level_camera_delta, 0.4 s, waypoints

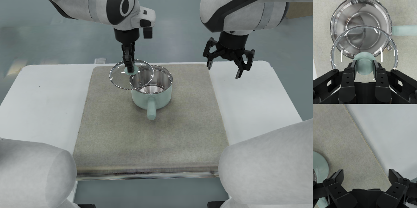R 211 490 593, -2 100 1, 87 2 -49, 85. L -91 503 649, 1 100 2, 0 2 -100, 30. Camera 722, -1 74 68, 100 1 0

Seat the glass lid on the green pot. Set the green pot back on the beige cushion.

R510494491499499498500 L526497508497498500470
